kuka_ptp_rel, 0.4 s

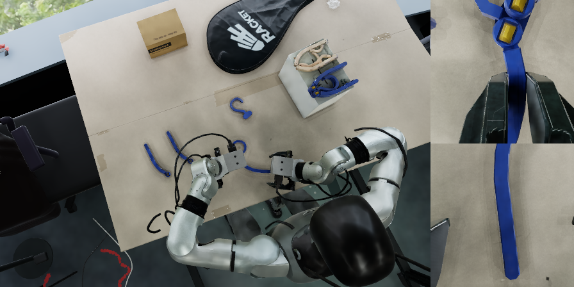R joints -69 -56 73 -47 100 40 -44, 186 1 48, 31 56 -77, 88 -48 0, 76. L joints -66 77 -63 -19 -30 34 -59, 242 123 41, -2 -41 -91, -100 5 0, 10. Camera 172 190 942, 17 -7 -98, -36 -93 0

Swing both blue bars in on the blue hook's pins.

R: PTP_REL {A1 -0.16, A2 0.11, A3 0.12, A4 0.01, A5 0.19, A6 -0.02, A7 -0.05}
R: GRIP(75.8)
L: PTP_REL {A1 -2.01, A2 0.94, A3 0.92, A4 -0.60, A5 -0.94, A6 1.26, A7 -2.07}
L: GRIP(0.0)
